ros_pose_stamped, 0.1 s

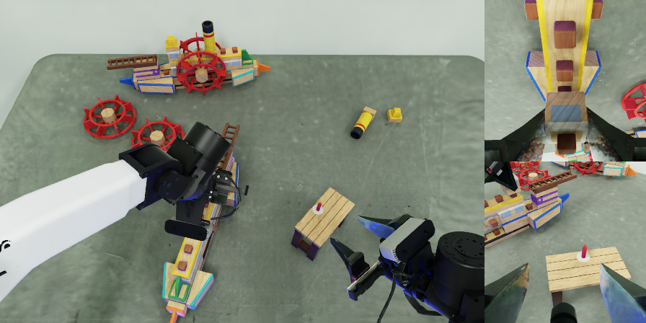R 231 -182 172, 71 55 -45, 61 -79 0, 59. L 352 58 127, 50 -11 -86, 24 97 1, 31. Camera -7 -8 715, 57 0 -82, 1 -100 0
right_pose: {position: {x: 0.2311, y: -0.1824, z: 0.1721}, orientation: {x: -0.805, y: -0.275, z: -0.498, w: 0.169}}
right_gripper: {position: 0.0589}
left_pose: {position: {x: 0.3523, y: 0.0584, z: 0.1273}, orientation: {x: 0.115, y: 0.958, z: -0.028, w: 0.262}}
left_gripper: {position: 0.0310}

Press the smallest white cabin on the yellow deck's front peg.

right_pose: {position: {x: 0.2312, y: -0.1824, z: 0.1722}, orientation: {x: -0.805, y: -0.275, z: -0.498, w: 0.169}}
right_gripper: {position: 0.0598}
left_pose: {position: {x: 0.3524, y: 0.0585, z: 0.1240}, orientation: {x: 0.113, y: 0.958, z: -0.028, w: 0.262}}
left_gripper: {position: 0.0002}
